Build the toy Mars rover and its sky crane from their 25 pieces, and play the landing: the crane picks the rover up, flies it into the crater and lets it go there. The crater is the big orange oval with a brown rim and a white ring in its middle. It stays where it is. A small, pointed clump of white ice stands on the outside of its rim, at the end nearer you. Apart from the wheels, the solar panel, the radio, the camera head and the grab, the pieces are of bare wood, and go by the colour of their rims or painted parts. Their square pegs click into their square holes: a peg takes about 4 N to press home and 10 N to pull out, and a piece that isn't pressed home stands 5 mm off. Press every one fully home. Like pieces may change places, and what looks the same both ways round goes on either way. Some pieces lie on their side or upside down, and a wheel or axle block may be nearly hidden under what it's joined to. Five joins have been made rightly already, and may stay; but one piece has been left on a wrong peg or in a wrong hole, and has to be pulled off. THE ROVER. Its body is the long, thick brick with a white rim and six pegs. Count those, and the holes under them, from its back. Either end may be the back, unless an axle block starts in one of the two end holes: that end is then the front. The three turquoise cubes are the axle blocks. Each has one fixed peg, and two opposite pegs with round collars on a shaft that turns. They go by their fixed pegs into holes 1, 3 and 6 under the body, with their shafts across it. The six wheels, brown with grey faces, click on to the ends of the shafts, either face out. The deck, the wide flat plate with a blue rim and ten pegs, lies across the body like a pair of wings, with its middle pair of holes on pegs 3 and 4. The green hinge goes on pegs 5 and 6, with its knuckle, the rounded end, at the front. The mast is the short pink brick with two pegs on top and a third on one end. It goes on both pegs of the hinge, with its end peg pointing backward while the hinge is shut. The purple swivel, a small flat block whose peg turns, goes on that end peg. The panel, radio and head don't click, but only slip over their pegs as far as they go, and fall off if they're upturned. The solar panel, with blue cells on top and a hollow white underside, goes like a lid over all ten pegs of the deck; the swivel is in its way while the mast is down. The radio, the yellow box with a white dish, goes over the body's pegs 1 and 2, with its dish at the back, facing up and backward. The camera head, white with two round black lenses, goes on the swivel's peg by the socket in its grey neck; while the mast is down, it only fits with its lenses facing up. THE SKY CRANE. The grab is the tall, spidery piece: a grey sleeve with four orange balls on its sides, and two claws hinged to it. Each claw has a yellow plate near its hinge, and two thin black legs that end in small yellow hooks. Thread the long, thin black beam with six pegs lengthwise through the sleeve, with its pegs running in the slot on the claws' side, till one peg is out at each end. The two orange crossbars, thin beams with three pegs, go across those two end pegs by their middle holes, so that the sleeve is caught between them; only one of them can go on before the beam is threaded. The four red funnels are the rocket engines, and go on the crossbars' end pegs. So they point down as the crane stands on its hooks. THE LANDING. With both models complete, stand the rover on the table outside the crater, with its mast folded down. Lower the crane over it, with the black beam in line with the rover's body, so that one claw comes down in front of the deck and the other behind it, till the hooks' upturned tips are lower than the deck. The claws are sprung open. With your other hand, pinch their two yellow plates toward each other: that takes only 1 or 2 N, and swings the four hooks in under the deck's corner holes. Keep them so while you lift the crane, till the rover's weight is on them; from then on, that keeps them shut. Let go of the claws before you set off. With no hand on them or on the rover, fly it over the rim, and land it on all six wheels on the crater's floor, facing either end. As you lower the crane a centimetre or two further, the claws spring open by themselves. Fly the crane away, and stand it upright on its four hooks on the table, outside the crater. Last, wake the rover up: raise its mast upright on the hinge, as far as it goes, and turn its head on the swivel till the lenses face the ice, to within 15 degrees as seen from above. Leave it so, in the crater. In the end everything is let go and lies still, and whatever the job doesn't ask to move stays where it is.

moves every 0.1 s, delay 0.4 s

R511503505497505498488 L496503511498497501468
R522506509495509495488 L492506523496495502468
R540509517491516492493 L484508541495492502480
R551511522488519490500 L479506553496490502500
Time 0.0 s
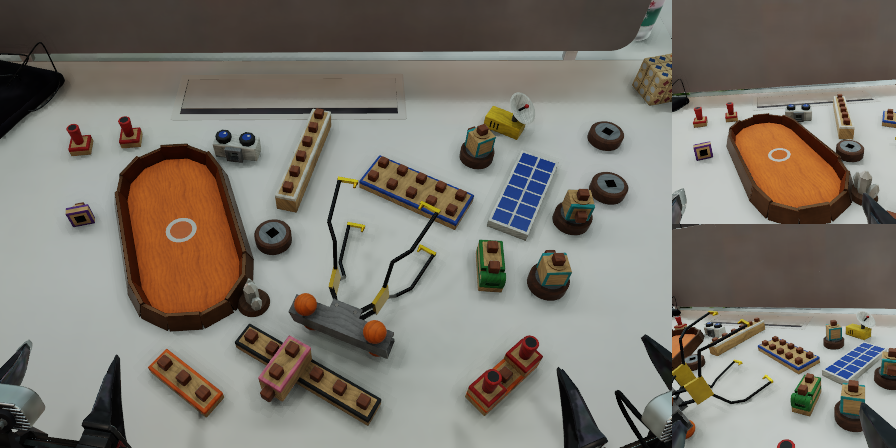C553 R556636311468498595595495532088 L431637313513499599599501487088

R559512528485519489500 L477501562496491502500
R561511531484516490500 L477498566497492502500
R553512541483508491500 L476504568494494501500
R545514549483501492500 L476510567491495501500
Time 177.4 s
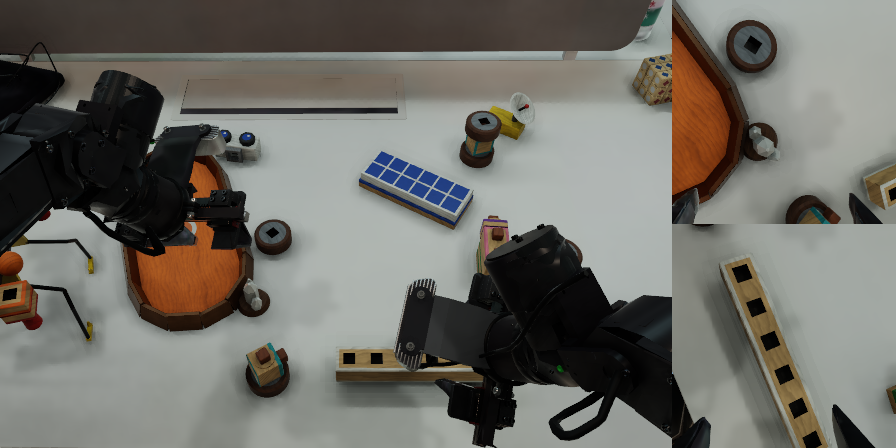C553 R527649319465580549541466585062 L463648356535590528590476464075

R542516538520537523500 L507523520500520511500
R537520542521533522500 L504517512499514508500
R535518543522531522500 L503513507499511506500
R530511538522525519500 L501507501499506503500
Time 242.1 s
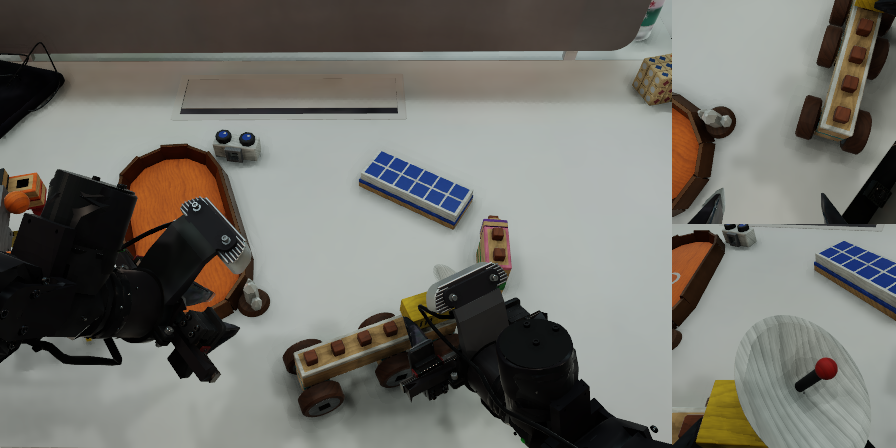C553 R520656335459540582590501544062 L466637324546579539563502423048

R502506498
R502506498
R502505499
R502506498
R501504499500499498490
R499502500501498498490
R499503500498498497490
R499505500495499497490
R500506499499499495490
R502506498504500494490
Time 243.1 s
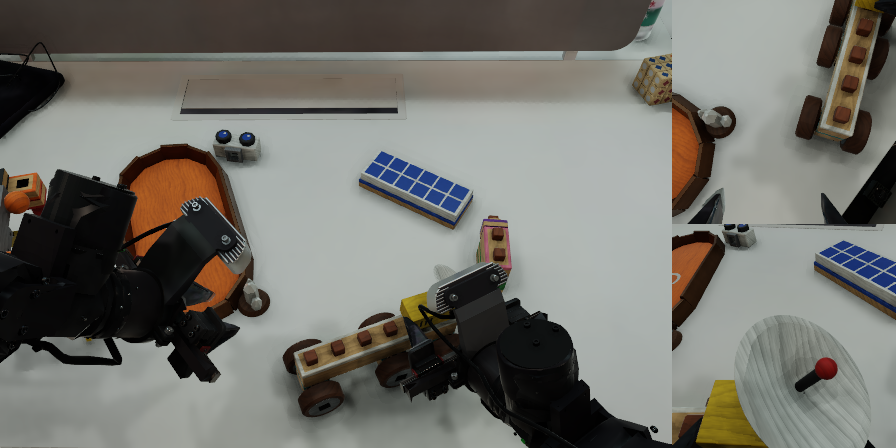C553 R520656335459540582590501544062 L466637324546579539563502423048

R503505499506500498490
R505505500504501502490
R504505500499500503490
R503504501494501503490
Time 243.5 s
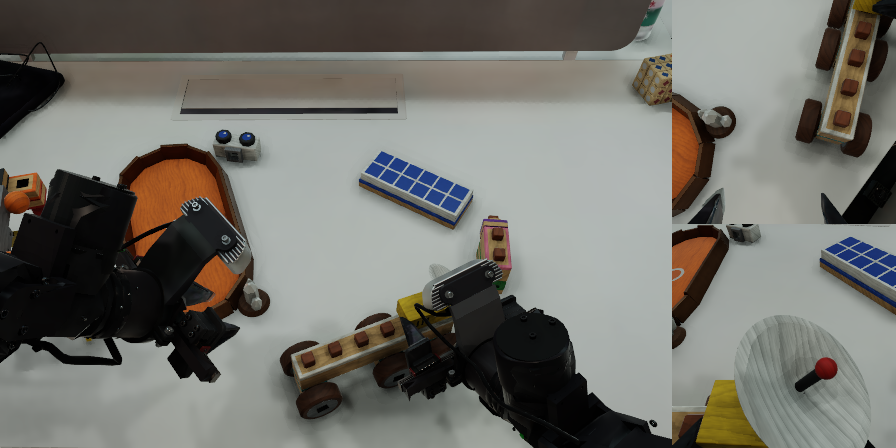C553 R519656335458540581589499546062 L466637324546579539563502423048

R502504500495501498490
R502503499498501494490
R500498500501500496490
R500499500
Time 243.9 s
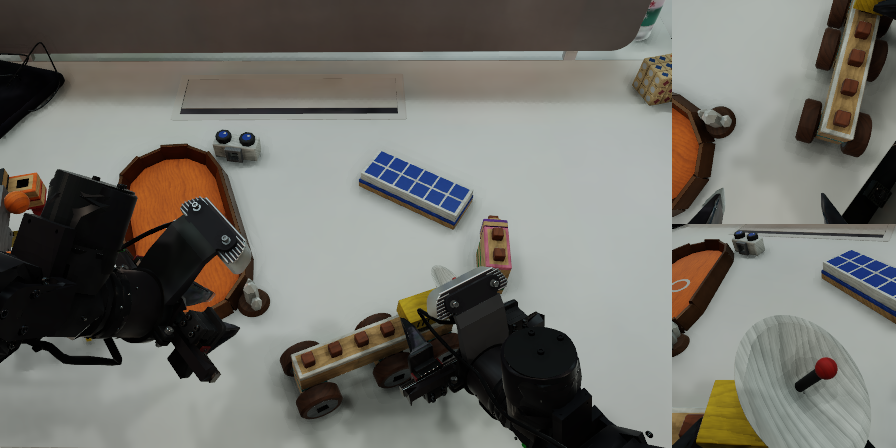C553 R520656335456537582588503547062 L466637324546579539563502423048

hold
hold
hold
hold
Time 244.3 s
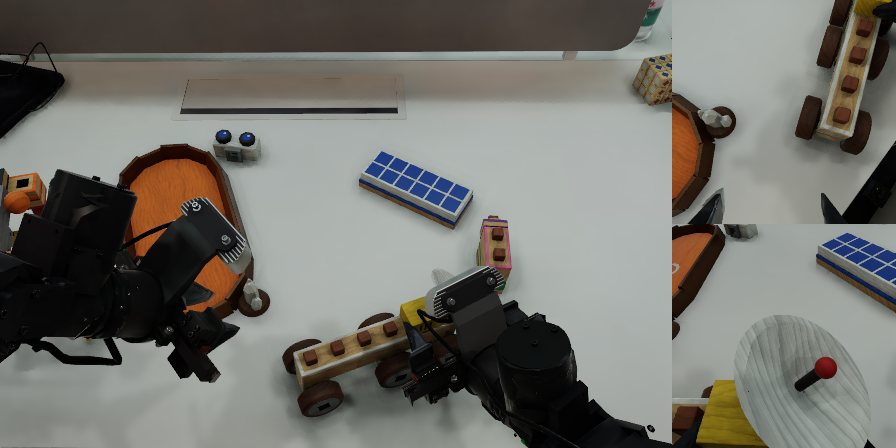C553 R520658335459542581589499546062 L466637324546579539563502423048

R500498501501500500514
R499497501502500500507
R499496501
R497490504504500502500
R502486495503500502500
R507483485502500502500
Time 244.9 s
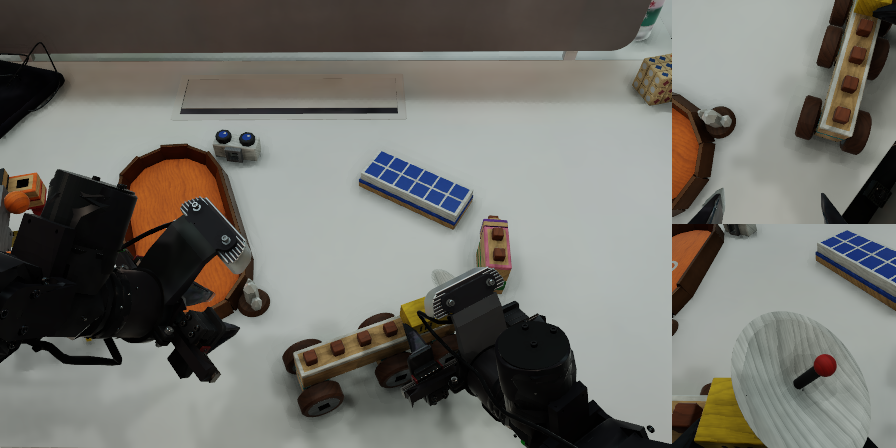C553 R521660334460544580589499546070 L466637324546579539563502423048

R512480477501500500519
R515481475499499498519
R517472485497499494512
R518467494494498490500
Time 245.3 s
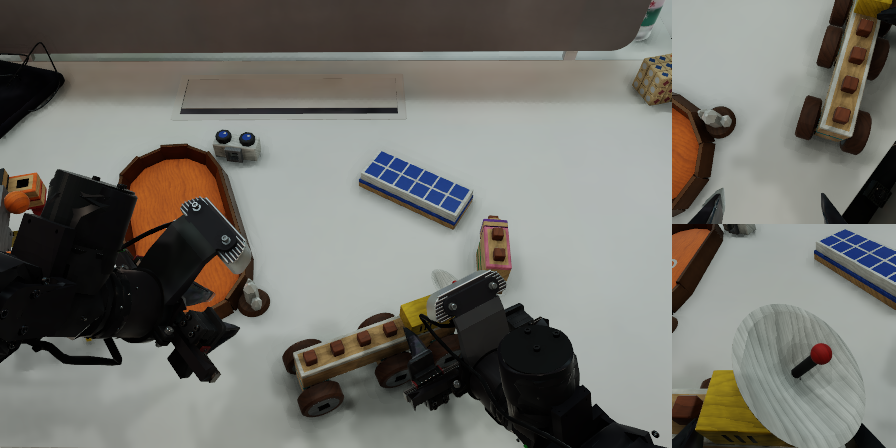C553 R522657332459542581589499546069 L466637324546579539563502423048

R519458501492497487500
R520454502490495485500
R518463508489494485500
R515473514488494486500
